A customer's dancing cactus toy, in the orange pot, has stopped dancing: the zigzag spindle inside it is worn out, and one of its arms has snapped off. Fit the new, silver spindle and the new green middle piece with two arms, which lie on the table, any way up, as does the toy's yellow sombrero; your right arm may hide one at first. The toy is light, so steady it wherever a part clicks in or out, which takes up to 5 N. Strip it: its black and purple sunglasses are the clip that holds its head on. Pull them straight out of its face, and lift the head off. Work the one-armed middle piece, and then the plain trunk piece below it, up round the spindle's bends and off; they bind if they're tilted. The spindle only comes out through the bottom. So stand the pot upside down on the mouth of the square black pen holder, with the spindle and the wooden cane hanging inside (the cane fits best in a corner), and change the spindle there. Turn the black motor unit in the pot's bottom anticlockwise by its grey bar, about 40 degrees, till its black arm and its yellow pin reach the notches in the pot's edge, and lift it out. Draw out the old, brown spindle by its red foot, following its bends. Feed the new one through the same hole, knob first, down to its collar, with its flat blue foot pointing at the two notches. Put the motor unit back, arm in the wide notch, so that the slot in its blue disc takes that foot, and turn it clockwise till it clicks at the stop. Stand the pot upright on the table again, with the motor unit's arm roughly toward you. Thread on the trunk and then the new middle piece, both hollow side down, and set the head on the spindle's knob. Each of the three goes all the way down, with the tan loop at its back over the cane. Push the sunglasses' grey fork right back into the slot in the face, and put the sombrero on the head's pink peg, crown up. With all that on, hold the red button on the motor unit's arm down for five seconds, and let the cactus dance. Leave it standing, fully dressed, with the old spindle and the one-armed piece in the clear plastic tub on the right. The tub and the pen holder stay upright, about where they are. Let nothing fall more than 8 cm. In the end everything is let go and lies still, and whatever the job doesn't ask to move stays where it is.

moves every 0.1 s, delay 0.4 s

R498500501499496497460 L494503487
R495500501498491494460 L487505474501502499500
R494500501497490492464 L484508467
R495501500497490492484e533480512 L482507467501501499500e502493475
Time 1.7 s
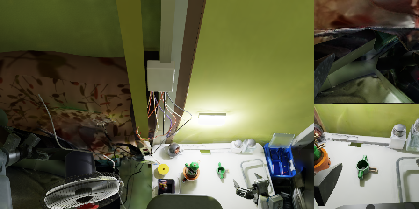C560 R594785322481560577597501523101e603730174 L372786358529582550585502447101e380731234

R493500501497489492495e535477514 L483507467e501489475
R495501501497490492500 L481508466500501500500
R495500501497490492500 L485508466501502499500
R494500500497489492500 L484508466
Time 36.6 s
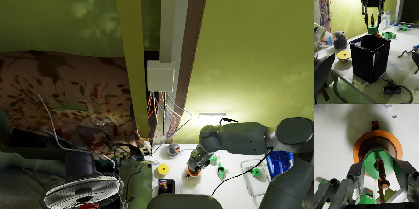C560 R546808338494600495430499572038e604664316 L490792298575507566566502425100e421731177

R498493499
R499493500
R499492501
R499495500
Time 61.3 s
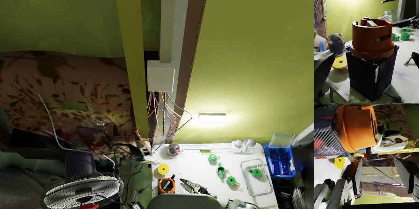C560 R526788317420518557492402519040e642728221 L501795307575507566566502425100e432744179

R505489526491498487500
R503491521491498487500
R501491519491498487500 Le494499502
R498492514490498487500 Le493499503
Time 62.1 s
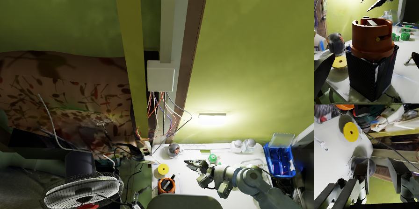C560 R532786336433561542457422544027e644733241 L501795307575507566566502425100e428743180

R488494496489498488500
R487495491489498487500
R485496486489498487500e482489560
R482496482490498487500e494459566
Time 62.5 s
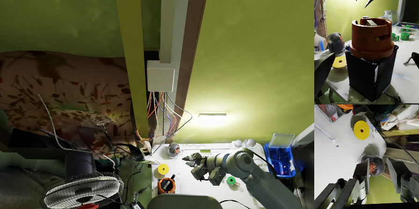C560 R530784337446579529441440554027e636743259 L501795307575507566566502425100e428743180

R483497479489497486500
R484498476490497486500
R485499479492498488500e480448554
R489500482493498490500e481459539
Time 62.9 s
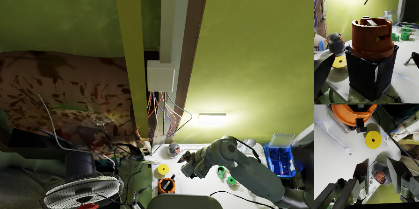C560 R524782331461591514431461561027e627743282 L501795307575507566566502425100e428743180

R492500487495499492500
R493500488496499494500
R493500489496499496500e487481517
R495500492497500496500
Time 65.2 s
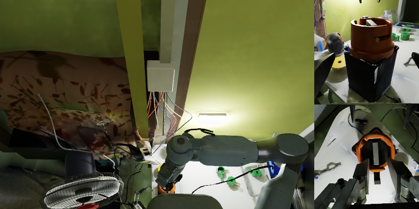C560 R511783313490599490422499563027e609704320 L503795308575507566566502425100e428744181

R499507499e497487502 L509503507
R499507499e496483503 L508503506
R502505501 L507502507
R501505500 L506502506
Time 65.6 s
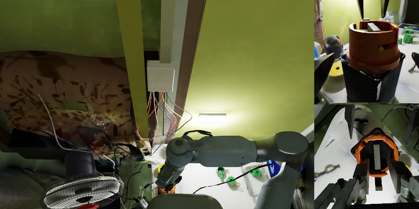C560 R511787312490599489422499563027e608701321 L508796313574506566567502425100e430749184

R499503500 L503502504e494504507
R499503500e497487502 L503502504e493503507
R499505499e496485502 L505502504
R501504501 L504501504
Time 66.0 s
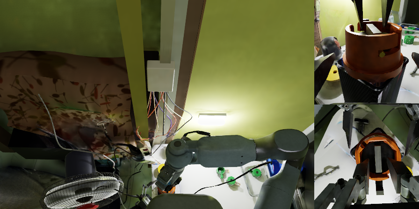C560 R511789312490599489422499563027e607697321 L511796315575506566566502425100e430752186

R501504500 L502502503
R499503500 L502502503
R499502500e498494501 L501502502500500500460
Re499494501 L500501502500500500460e496501504
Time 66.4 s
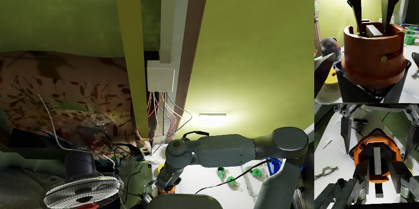C560 R510791311490599489422499563027e606695322 L512796316575506566566502425100e429753188

L500501501500500500460e496501503
L500501501500500500460
L500501501500500500460
L500501501500500500460
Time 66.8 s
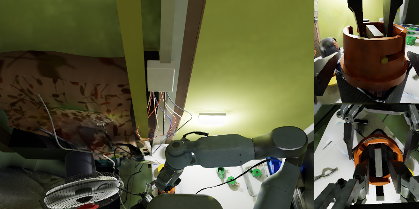C560 R510791311490599489422499563027e605694322 L513797317575506566566502425086e429754188

R500500500500500500473
R500500500500500500473
R500500500500500500484
R500500500500500500492
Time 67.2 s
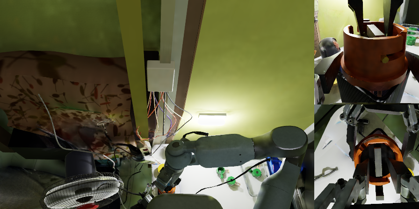C560 R510791311490599489422499563027e605693322 L513797317575506566566502425082e428754189

R500500500500500500492
R500500500500500500492
hold
hold
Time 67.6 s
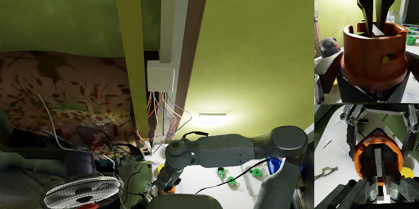C560 R510791311490599489422499563009e604693323 L513797317575506566566502425082e428754189

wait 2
R500500500500492500492
R501500500500484500492
R501500500500481500492
R501500500500480500492
R501501500500480500492
R501500500500481500492
R501500500500481499492e486487505
R501500500500481499492e485485505
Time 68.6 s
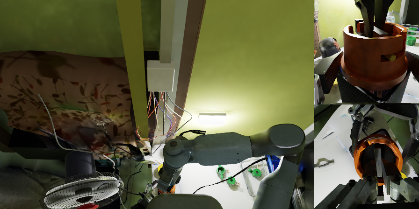C560 R510791311493599487408499540009e601690324 L513797317575506566566502425082e428754189

R501500500500481500492
R501500500500481500492
R501500500500489500492
R501500500500497500492
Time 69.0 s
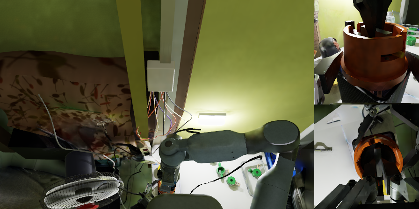C560 R511791311497599486401499516009e597688325 L513797317575506566566502425082e428754189

Re498496500
Re498496500
hold
hold
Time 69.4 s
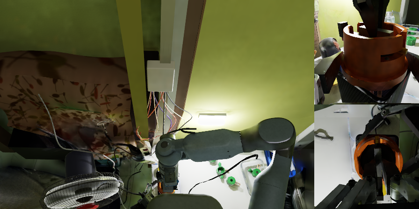C560 R511791311499599485400499495009e594685326 L513797317575506566566502425082e428754189

hold
R501495500500501499492
R500490500500502499492
R500483500
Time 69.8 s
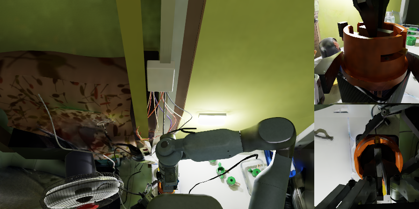C560 R511791312499599485400498495009e594684326 L513797317575506566566502425082e428754189

R500479500e501478495
R506478497500502501492e508474491
R513479495501504500492
R523485490501507500492
R529489487500508500492
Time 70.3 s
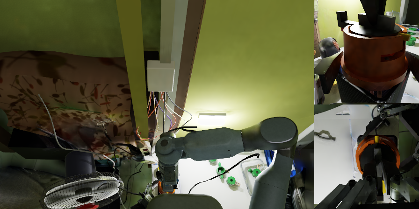C560 R511787311500599485400499497009e595682325 L513797317575506566566502425082e428754189

R529492486500508500492
R526506493500509500492e526494482
R526519498500511500492e523501484
R517516500500508500492
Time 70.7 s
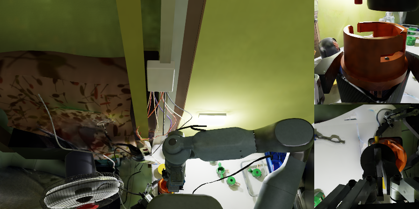C560 R518779309499599486400499504009e602674321 L513797317575506566566502425082e428754189

R509519501499506500492
R507528507500507500492
R511535509499509500492
R507520506499506500492
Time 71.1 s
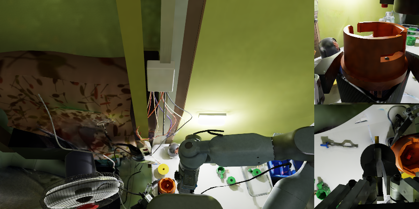C560 R528782307497599487402499517009e612674314 L513797317575506566566502425082e428754189

R507520506499506500492
R507528510500508501492
R511535510499510500492e509526498
R507521506500506500492e506518499
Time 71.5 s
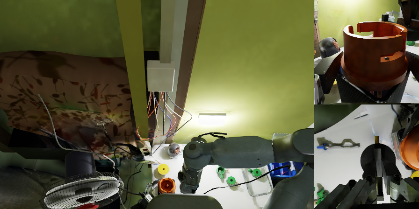C560 R532793310496599487403499526009e615679314 L513797317575506566566502425082e428754189

R505520506500506500492
R505524509500506500492
R509527507499507500492
R506522507500506500492e505516497
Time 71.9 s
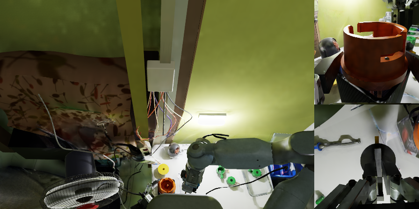C560 R535803313494599487406499535009e617686314 L513797317575506566566502425082e428754189

R504513505500504500492
R501510502
R500510503
R500511501
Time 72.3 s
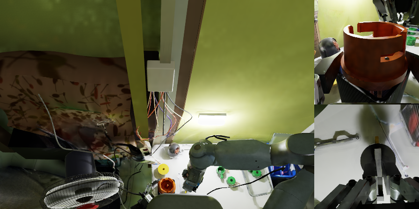C560 R538813316493599487410499543009e618691314 L513797317575506566566502425082e428754189

R500510501
R500508501500501500492
R500507501
R500507502
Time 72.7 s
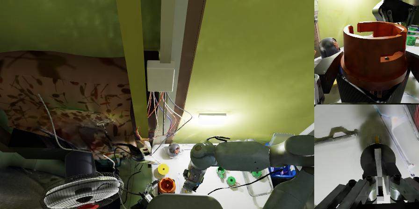C560 R538817317493599487410499544009e619695313 L513797317575506566566502425082e428754189

R500508502
R500506501
R500503500
hold
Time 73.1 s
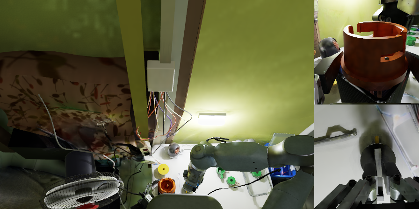C560 R538819317493599487410499545009e618696314 L513797317575506566566502425082e428754189

hold
hold
R500501501500501500518
R500501501500501500518
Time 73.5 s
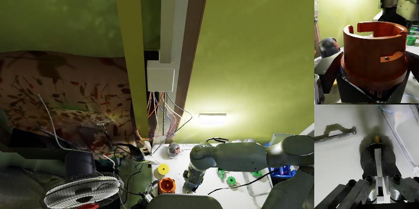C560 R539821317493599487411499545009e618697314 L513797317575506566566502425082e428754189

R500501500500501500515
R500500499500500500505
hold
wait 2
R499478502500501500500
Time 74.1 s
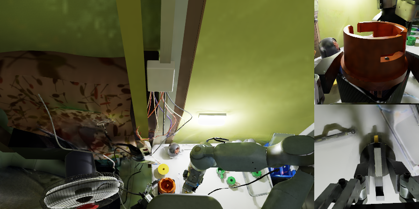C560 R539821317493599488411499545025e618696314 L513797317575506566566502425082e428754189

R497457504500502500500
R486447506503504500494
R478448501504505499494
R475449496503505499500e497489502
R475449497503505499500e495490503
R470458496503506500500
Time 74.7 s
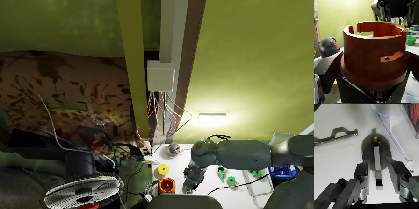C560 R537808318493599488413500549025e619691313 L513797317575506566566502425082e428754189

R466466497503505499500
R471483496502504499500
R477495498502502500500
R484501498501502500500e483494509
